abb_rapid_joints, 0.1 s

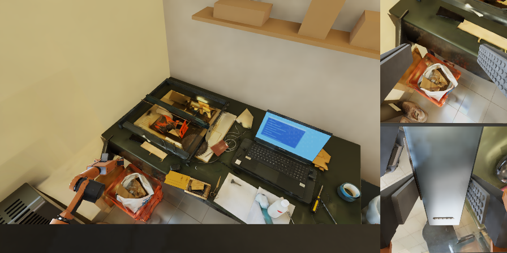R joints 77 -51 -93 -97 36 81 -24, 147 -496 119, -1 -2 -100, 51 -86 1, 46. L joints -80 -89 104 -100 16 46 -19, 546 393 198, 72 1 -70, 0 -100 -2, 73. Torso joints 210. Base. Camera 55 1 1013, 66 0 -75, 0 -100 0
T_ROB_R: MoveAbsJ [77.1,-51.5,-92.5,-96.7,36.1,81.3,-24.2], vmax, fine, tool0;
T_ROB_R: g_MoveTo 46.2;
T_ROB_L: MoveAbsJ [-79.7,-88.8,104.1,-100.3,16.1,46.1,-19.4], vmax, fine, tool0;
T_ROB_L: g_MoveTo 72.5;
Set_torso [210.0];
Set_base [0.0,0.0,0.0];

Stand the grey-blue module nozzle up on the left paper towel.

T_ROB_R: MoveAbsJ [70.9,-54.9,-90.7,-101.4,36.2,71.1,-21.1], vmax, fine, tool0;
T_ROB_R: g_MoveTo 1.0;
Set_base [-0.1,0.0,0.0];
